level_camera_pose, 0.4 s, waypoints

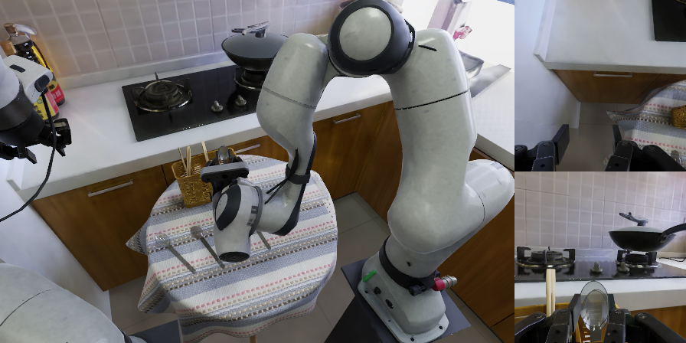R -104 620 652, -13 3 99, 99 -6 14, 33. L -446 426 450, -22 91 35, 88 3 47, 50. Camera 791, 0 73 68, 100 0 0
R474655413487503599599494514033 L388607363478591535588503547050

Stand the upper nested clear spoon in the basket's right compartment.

R474654413487504599599494513048
